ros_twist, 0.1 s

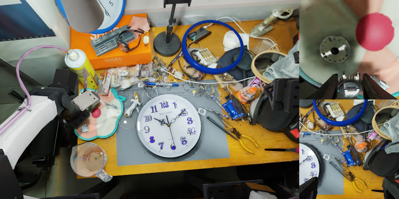R 277 -331 311, 48 0 -88, -2 -100 -1, 73. L 306 240 32, 0 1 -100, -71 -71 -1, 28. Camera 146 -1 760, 27 -2 -96, -8 -100 0

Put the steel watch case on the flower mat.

right_twist: {linear: {x: 0.028, y: 0.074, z: -0.116}, angular: {x: 0.16, y: 0.47, z: -0.42}}
right_gripper: {position: 0.040}
left_twist: {linear: {x: -0.002, y: 0.000, z: -0.006}, angular: {x: 0.00, y: 0.00, z: 0.00}}
left_gripper: {position: 0.024}
